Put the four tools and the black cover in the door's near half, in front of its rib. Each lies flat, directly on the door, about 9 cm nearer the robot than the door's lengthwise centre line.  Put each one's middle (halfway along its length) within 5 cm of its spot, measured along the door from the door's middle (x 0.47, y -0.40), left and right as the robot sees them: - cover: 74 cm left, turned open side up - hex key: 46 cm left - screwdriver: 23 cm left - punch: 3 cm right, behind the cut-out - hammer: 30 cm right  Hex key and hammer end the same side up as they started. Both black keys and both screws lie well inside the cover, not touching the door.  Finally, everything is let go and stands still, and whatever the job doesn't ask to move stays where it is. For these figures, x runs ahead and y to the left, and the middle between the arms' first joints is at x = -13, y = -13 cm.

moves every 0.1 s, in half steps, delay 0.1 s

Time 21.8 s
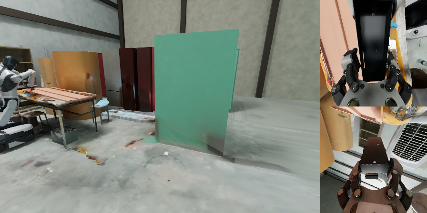C516 R000614999425515564441529424077e000543998 L000615999552584487440526425078e000515999

hold
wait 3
R500500500500500500528
R500500500500500500528
R500500500500500500525
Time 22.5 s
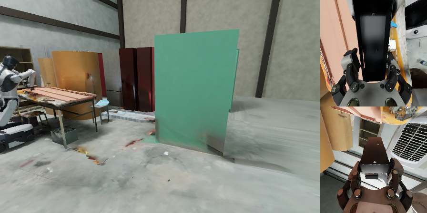C516 R000614999425515564441529424088e000543998 L000615999552584487440526425078e000515999

R500500500500500500508
hold
hold
hold
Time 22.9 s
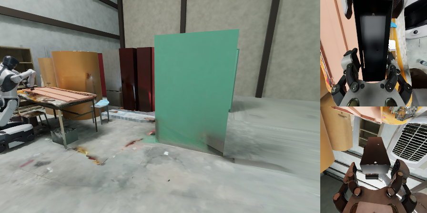C516 R000614999425515564441529424104e000543998 L000615999552584486439525425078e000515999

hold
R522496482
R544492464
R560494460496504500500e513460477
R561496461494506501500e506456477
R564504467488510499460 L497502511497486499490
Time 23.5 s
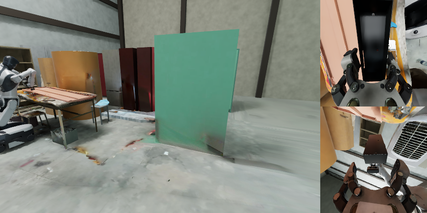C516 R000612999425515565440527425104e000538995 L000615999552584487440526425078e000515999

R569508477480516501460 L494504519495472498490
R574508486477520503460 L490506521496468500490
R574510491475524504460e529472465 L490506516495470498490
R574512491473524505470e528472463 L490506516493470499490
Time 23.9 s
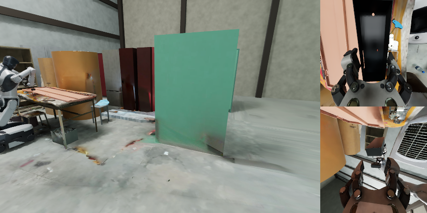C516 R000614999433523570431516429055e000532988 L000615999555583495455524414078e000514999

R572512487472524503484 L491506518493468499490
R574510491472524503495 L490506516493468499490
R571508490473524505500 L490506516495468498490
R574508491475524504500 L490506516495470498490
